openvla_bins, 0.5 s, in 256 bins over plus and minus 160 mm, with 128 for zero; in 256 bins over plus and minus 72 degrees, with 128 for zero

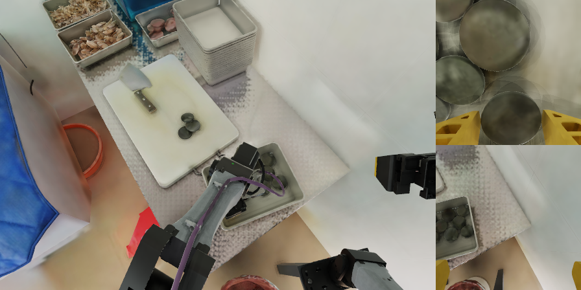R 336 25 424, -1 -25 97, 100 -9 -2, 93. L 31 164 717, 0 42 91, 40 83 -39, 44. Camera 750, 0 -44 -90

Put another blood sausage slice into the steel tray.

128 128 128 128 128 128 255 127 128 128 128 128 128 106
